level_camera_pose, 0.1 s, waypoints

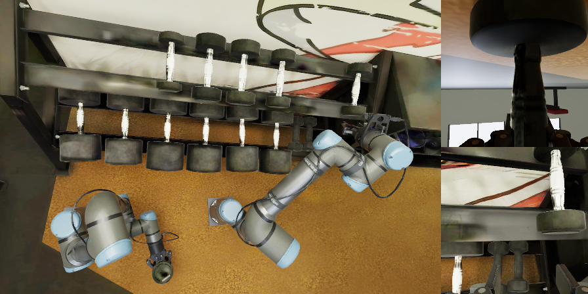R 739 768 357, 25 73 64, 97 -24 -10, 57. L 47 1428 -274, 32 29 -90, 94 0 33, 27. Camera 1530, 23 93 28, 97 -24 0
R685692339525573564597476490057 L512857182532529410594500533027

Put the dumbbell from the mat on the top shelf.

R685692339524573564597477490058 L512856182532529410594500533018
